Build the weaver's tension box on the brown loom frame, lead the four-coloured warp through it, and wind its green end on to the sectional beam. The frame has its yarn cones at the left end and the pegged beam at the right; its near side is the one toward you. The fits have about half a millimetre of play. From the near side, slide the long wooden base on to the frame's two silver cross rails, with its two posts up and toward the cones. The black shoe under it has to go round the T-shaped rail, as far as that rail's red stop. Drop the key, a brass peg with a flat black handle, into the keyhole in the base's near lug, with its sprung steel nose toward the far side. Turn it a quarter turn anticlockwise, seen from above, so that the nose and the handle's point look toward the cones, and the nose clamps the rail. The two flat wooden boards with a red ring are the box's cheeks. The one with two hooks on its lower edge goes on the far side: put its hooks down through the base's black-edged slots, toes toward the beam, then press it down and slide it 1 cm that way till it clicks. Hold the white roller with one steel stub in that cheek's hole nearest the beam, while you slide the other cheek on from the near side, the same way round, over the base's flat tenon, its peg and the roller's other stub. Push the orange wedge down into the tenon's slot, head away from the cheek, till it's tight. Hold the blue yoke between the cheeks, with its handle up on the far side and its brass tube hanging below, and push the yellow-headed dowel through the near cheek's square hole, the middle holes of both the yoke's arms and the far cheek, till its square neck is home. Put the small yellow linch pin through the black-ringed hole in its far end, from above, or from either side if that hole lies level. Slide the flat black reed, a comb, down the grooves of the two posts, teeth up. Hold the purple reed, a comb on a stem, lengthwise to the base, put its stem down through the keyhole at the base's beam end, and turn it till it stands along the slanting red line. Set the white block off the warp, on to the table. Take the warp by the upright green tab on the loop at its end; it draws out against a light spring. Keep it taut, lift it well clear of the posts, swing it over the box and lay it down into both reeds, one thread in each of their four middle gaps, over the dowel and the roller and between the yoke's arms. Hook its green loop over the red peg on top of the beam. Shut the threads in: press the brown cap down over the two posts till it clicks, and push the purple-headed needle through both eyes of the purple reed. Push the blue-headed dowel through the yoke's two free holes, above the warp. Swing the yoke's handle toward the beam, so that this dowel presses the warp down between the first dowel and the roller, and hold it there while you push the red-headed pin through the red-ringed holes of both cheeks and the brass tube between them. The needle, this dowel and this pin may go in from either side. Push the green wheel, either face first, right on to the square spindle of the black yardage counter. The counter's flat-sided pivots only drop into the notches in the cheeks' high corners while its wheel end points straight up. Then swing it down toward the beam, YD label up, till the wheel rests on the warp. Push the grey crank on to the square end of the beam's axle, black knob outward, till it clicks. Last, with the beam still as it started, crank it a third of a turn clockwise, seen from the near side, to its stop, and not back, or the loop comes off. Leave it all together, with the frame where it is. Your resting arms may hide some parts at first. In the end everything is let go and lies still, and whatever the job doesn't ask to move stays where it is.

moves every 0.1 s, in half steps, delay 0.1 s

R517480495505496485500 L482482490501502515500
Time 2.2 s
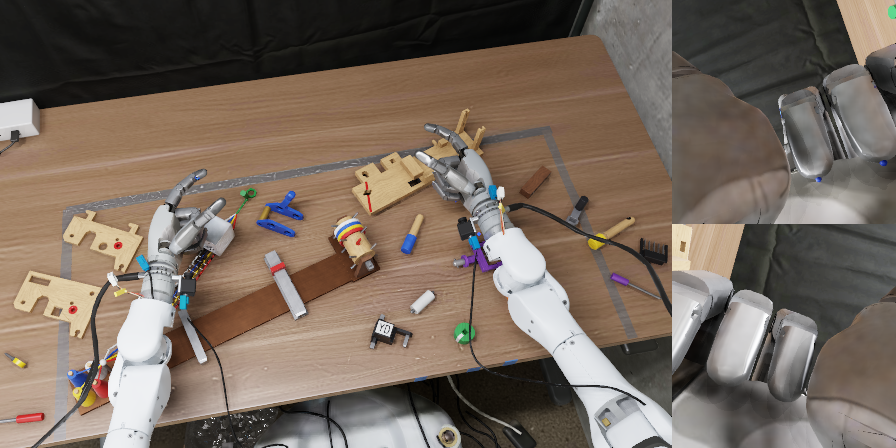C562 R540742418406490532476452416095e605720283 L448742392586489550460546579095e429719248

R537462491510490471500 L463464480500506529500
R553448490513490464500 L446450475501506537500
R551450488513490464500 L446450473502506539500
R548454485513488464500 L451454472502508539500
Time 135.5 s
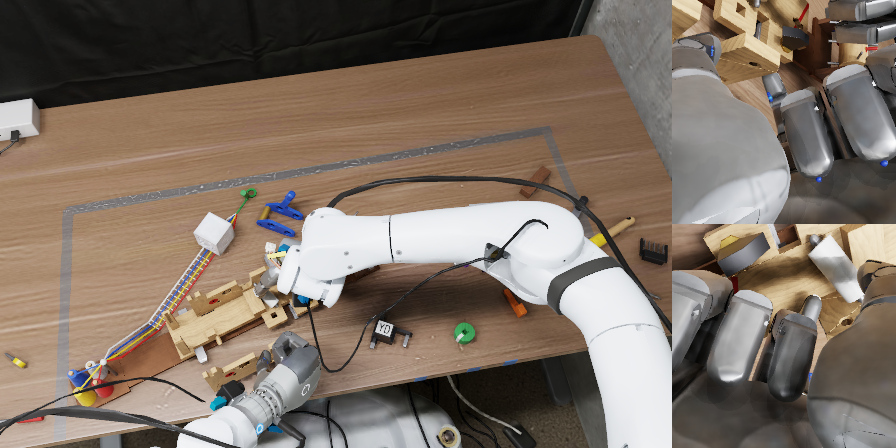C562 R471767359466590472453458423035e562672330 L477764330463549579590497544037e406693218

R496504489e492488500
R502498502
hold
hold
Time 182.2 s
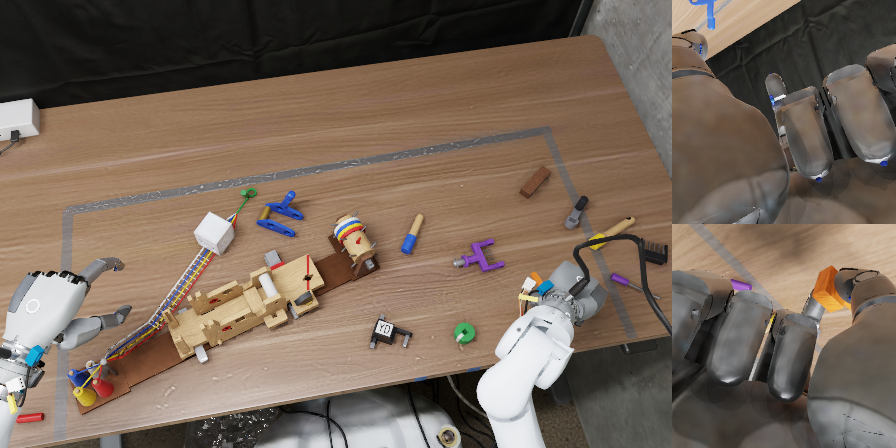C562 R597758354506599510410510457009e577731238 L417728342534578552488448585054e410697210

R534454511e489502512
R515480507e479500502
hold
hold
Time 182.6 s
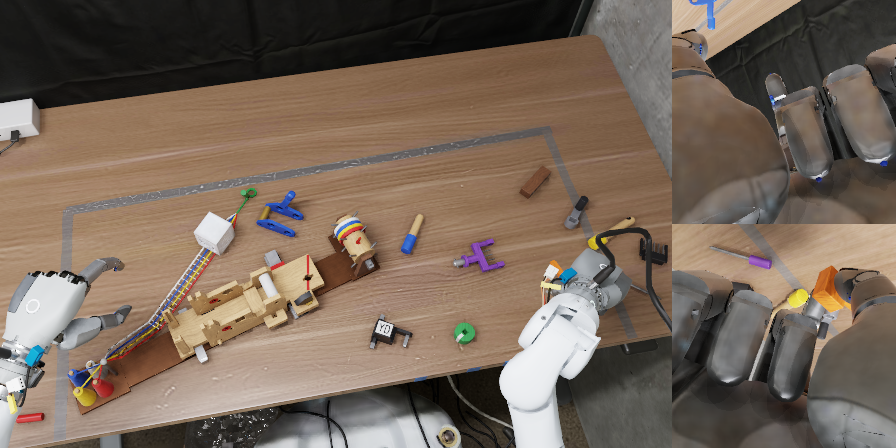C562 R601753356507599511410511458009e577731239 L417728342534578552488448585054e410697210

R502498502
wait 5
R500492508503498496494e499500504
R501472525507494487494e506502509
R498442549513486476494e518504520
R489410575522476464494e531504529
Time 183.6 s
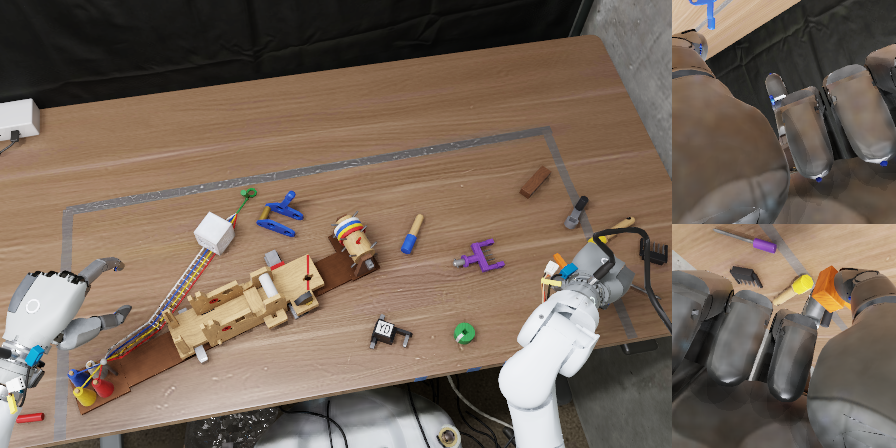C562 R602747361515598516413521455009e579731241 L417728342534578552488448585054e410697210

R475378593530470453494e541504537
R451352602535464446494e550502545
R422330603539456439494e557498552
R387318593543452429494e562492557
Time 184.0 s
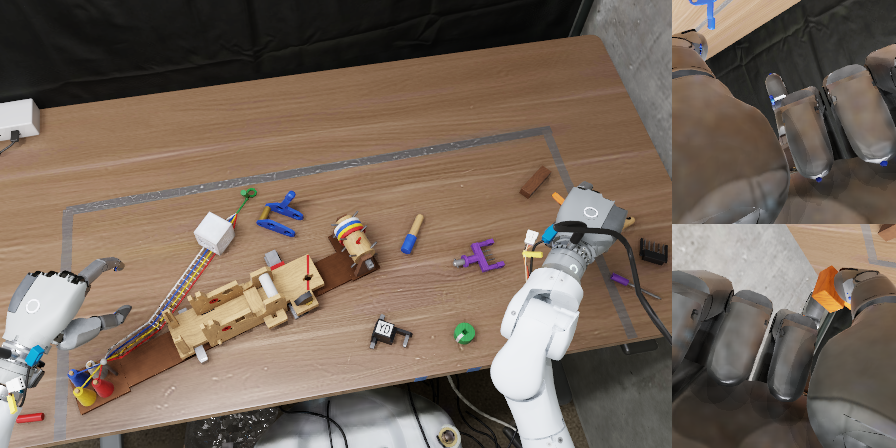C562 R594717380542578546442562447009e588731249 L417728342534578552488448585054e410697210

R352316576548448424494e567486563
R312330552547442422494e570480565
R285358522545440419494e572472568
R267396490545438417494e572464568
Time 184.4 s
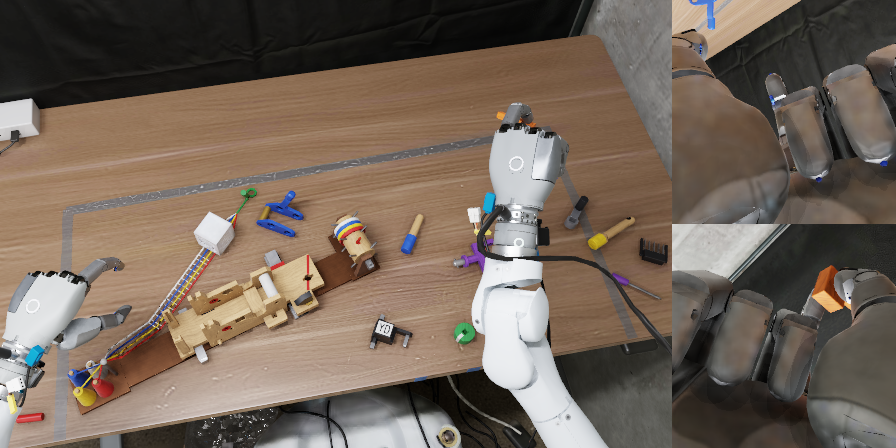C562 R559682391547529584506593465009e601727261 L417728342534578552488448585054e410697210

R261446462542436415494e572456566
R272504439536436413494e571450561
R297556422530440414494e566444556
R334600415525444417494e563440552
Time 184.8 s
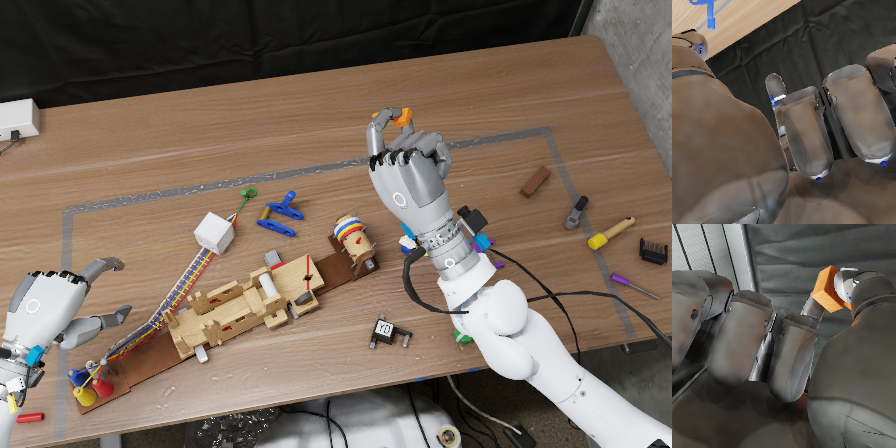C562 R513678380507484599567574507009e615718273 L417728342534578552488448585054e410697210

R374634415518446422494e558438544
R420656422511452425494e552438537
R461662433506460430494e545440530
R493654443503466437494e540444524
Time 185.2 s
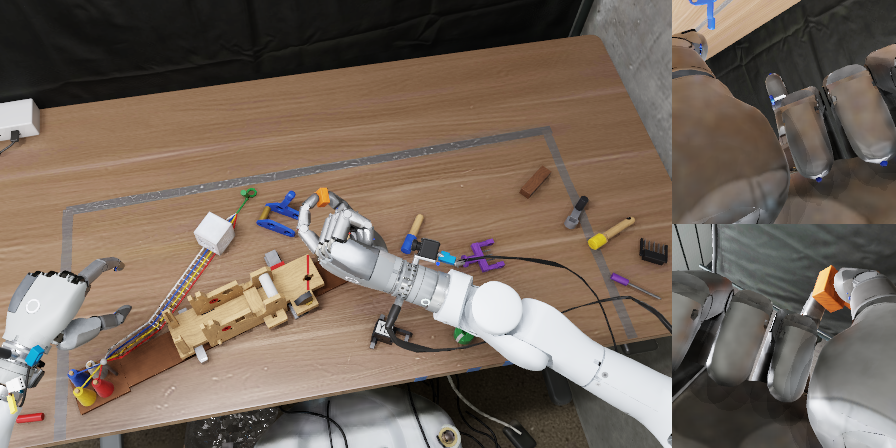C562 R494708363463483591587529541009e625707281 L417728342534578552488448585054e410697210

R515638454501474447494e533450519
R529612467501480457494e526458513
R528584475498486469494e518468510
R521550488498492481494e511482506
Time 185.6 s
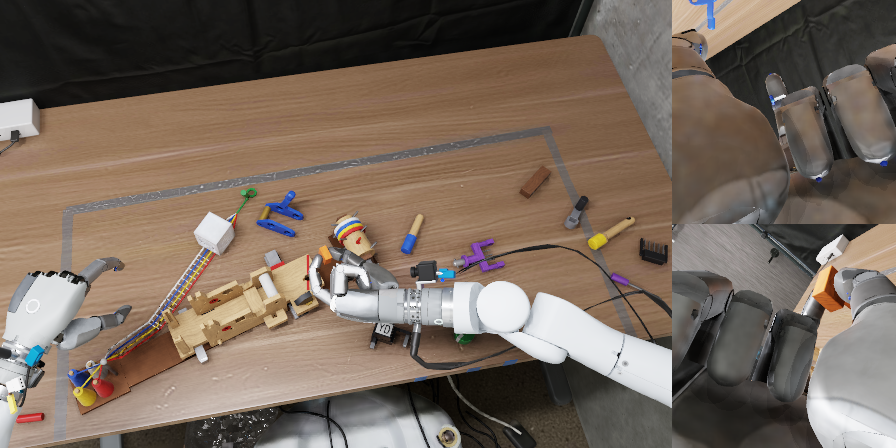C562 R498730356446498584584503554009e631699284 L417728342534578552488448585054e410697210

R509522496500498492494e504492503
R504506501
hold
hold
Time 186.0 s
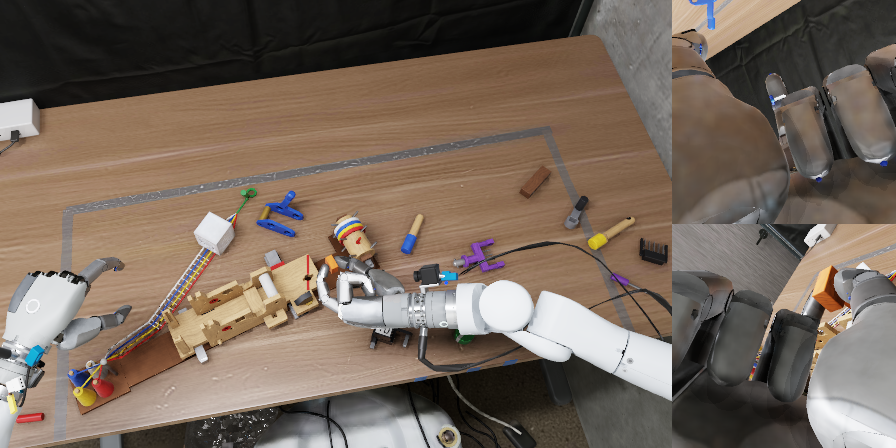C562 R499733355445500584584500555009e632697284 L417728342534578552488448585054e410697210

hold
R482516488 L524508503490510508524
R464528476 L548518506482520519524
R449532461 L557514510483524523511
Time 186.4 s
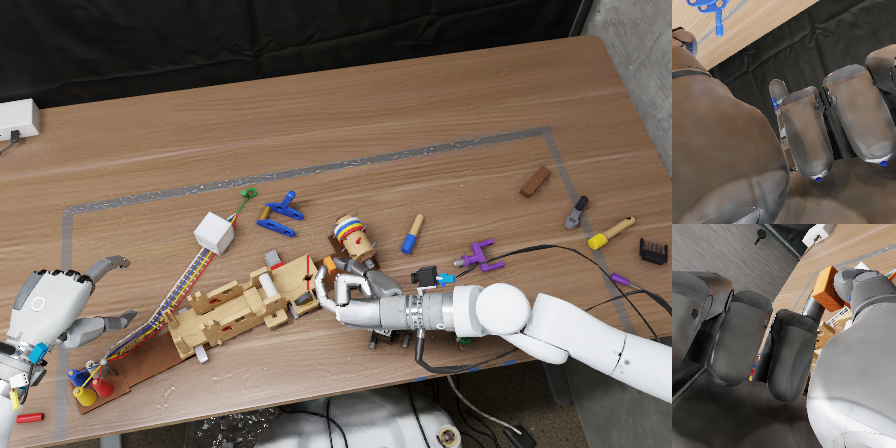C562 R496735353445499584584499555009e630700284 L421730342532583545496454589075e408694212

R443532458 L551514510484522519500
R452524464 L539510508487518514500
R452526464 L537510508489516514500
R449534467 L542514506487518516500
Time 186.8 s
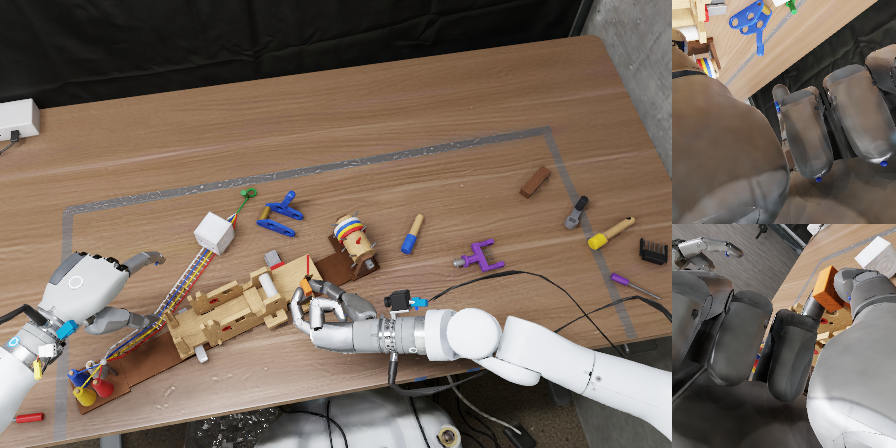C562 R487741347445499584584499555009e624707284 L429733344527591532513464592077e403688219

R450536465e467524512 L540512506487518516500
R458548477e470518516 L541512508486520518500
R462560486 L547514510486520520500e491494553
R471554492 L539510508489516514500e499510543
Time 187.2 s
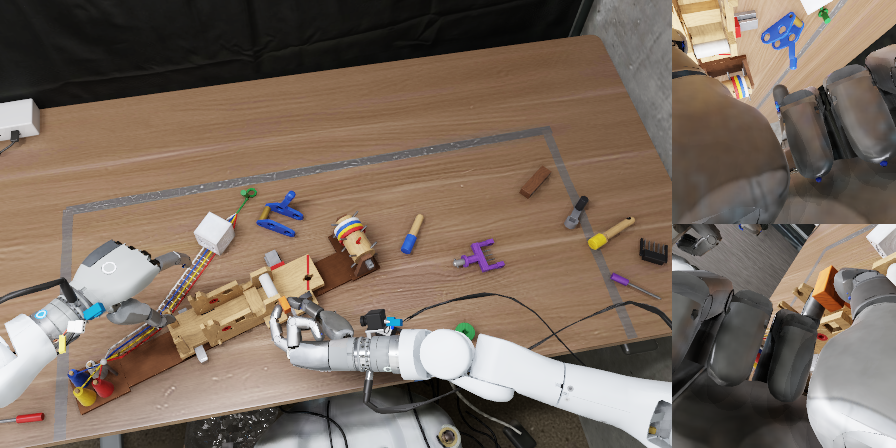C562 R478750343445499584584499555009e618712285 L437737345518597518529477593077e400684228

R484552501 L547506512489520514500
R489554512e479502522 L554512513484524519500
R496540509e490492529 L562512515481526523500
R497516504 L566510515482526521500
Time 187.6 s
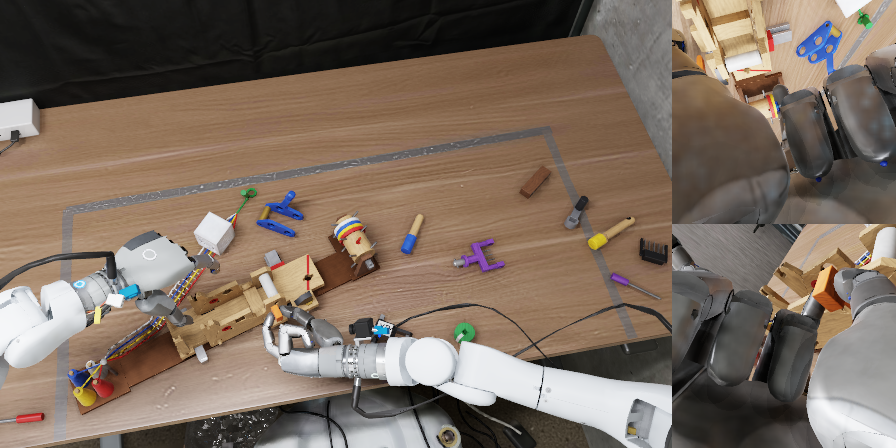C562 R475759344446500584584500554009e614714287 L446741345507600504544494590077e400686240

L562508517484526519500
L554506517489522516500
Re502486519 L542504515491516513500
Re503484523 L527502508494510507500
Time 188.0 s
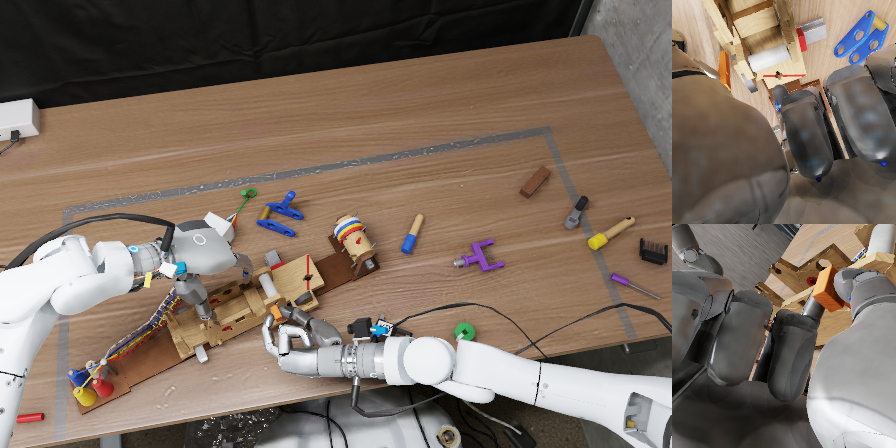C562 R475759344446500584584500554009e613713289 L456744347494600493557509582077e403688255

L521502506495508505500
L519504506494508507500
L522504504494508507500
L520504504495508505500
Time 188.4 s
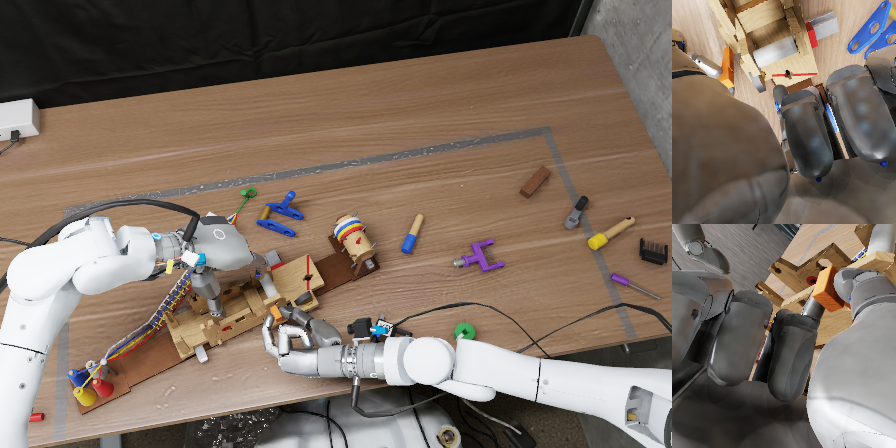C562 R475759344445500583583499555009e613711292 L460745348489599489560515578077e406689262

Re502484521 L518504504495506503500
Re503482523 L518504504495506505500
L518504504495506505500
L513502505497506504500
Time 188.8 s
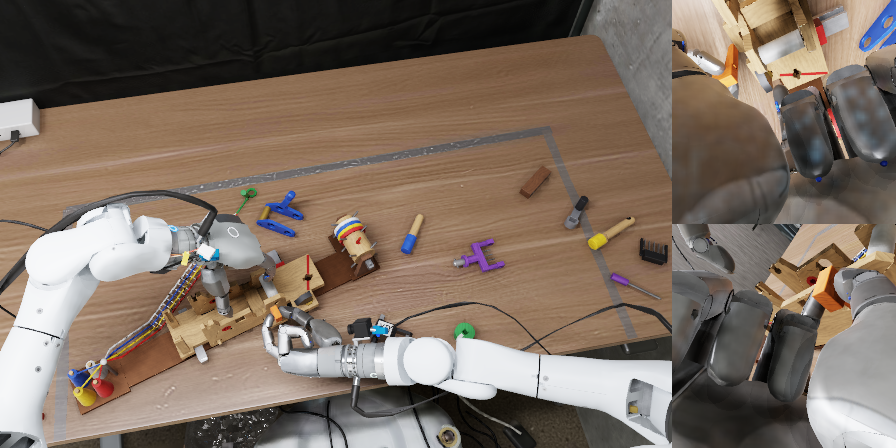C562 R475759344445500584584499555009e614710294 L463746348485598486563520575077e408689266

L507500504
hold
hold
hold
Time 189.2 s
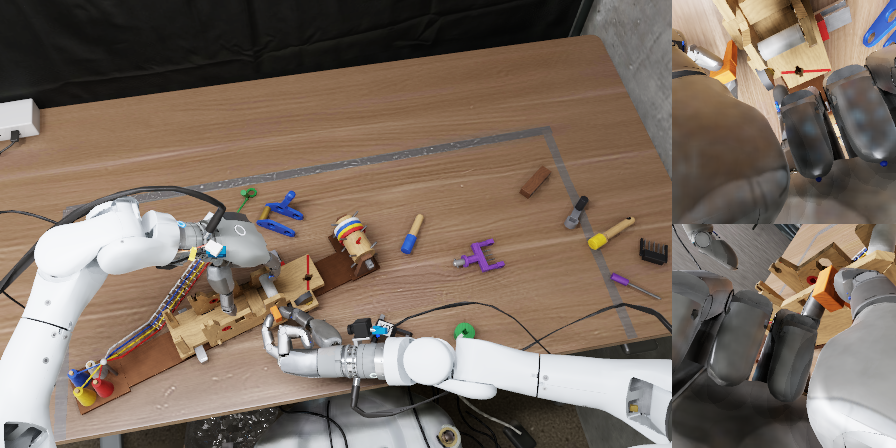C562 R475759344445500584584500555009e614709294 L463746349484598486564521574077e409689268

hold
hold
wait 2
R499506506
R496512509498502498494
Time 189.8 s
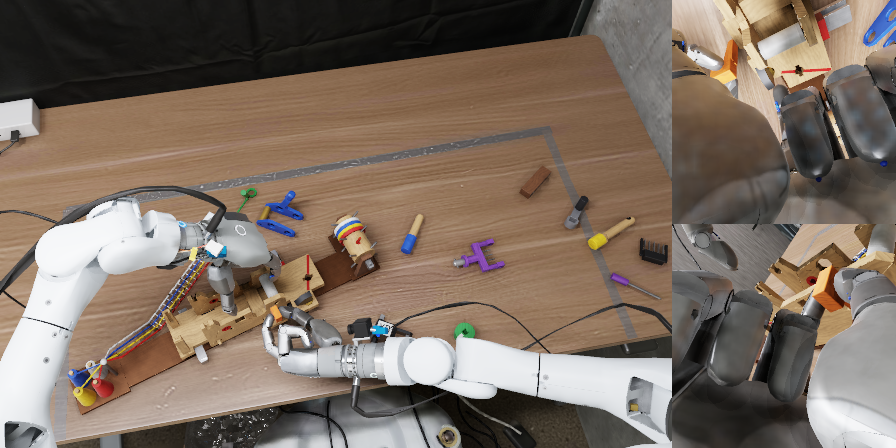C562 R475759344445500584584500555009e613709294 L464746349484598486564521574077e409689268

R494514509
R493506503
R495506503498502500494
R495508505e492492517
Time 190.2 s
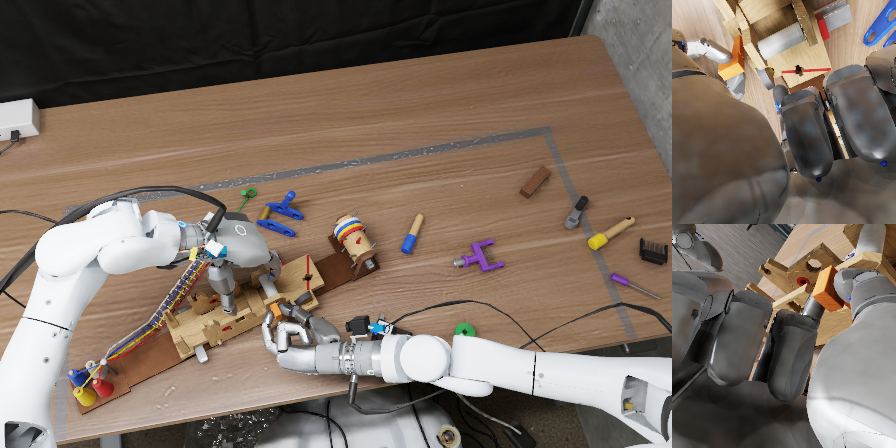C562 R474761346446501584584499554009e612710295 L464746349484598486564521574077e409689268

R494510507498502498494e490492520
R494510507
R495504503
hold
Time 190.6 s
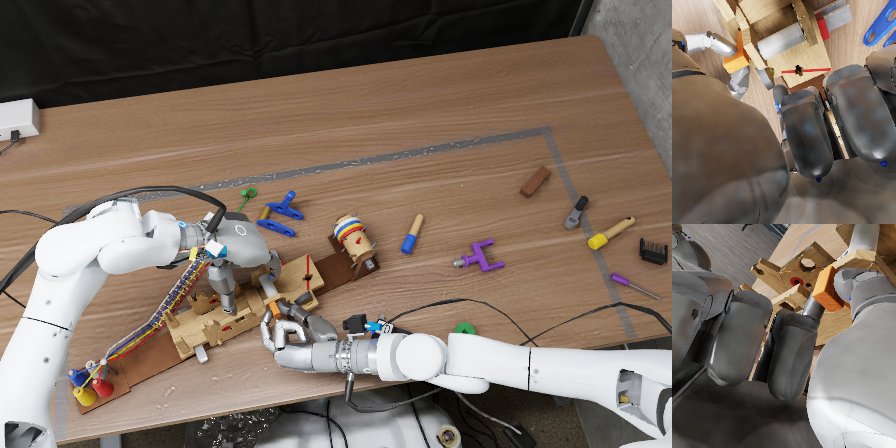C562 R474763347447502585585499553009e611709297 L464746349484598486564521574077e409689268

hold
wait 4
R498500500502502500494
hold
hold
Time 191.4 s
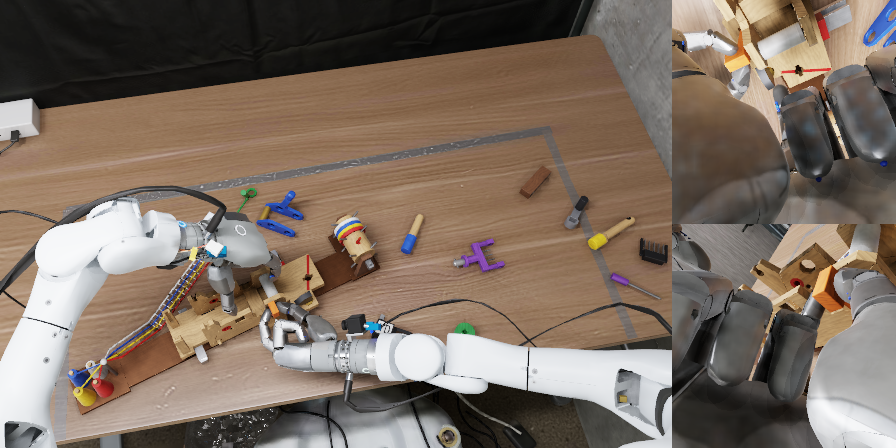C562 R473763347448502585585499552009e610709297 L464746349484598486564521574077e409689268

hold
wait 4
R500500500502500500494
hold
hold
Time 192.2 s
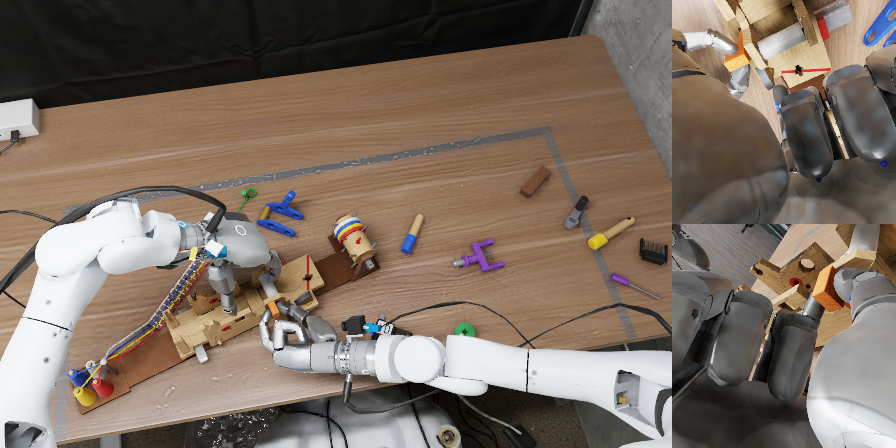C562 R474763347448501585585498552009e610710297 L464746349484598486564521574077e409689268

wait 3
R500504500
R500506500
R500508500
R500508500
